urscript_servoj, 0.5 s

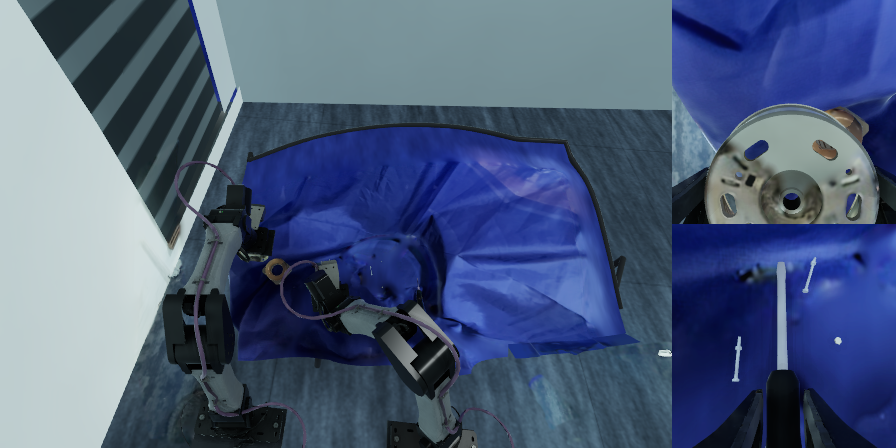R joints 46 114 59 3 20 23, 362 60 33, 65 17 -74, 26 -96 0, 20. L joints 6 102 86 -53 2 6, 409 266 162, 35 0 -94, -1 -100 0, 77. Camera -80 13 1011, 57 4 -82, 10 -100 2
servoj([0.8013, 1.9936, 1.0279, 0.0548, 0.3514, 0.4093]) # right
rq_move(198) # right
servoj([0.1018, 1.7846, 1.4990, -0.9334, 0.0396, 0.1065]) # left
rq_move(36) # left

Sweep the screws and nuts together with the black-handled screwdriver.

servoj([0.7618, 1.9943, 1.0056, 0.0430, 0.3862, 0.4758]) # right
rq_move(255) # right
rq_move(152) # left
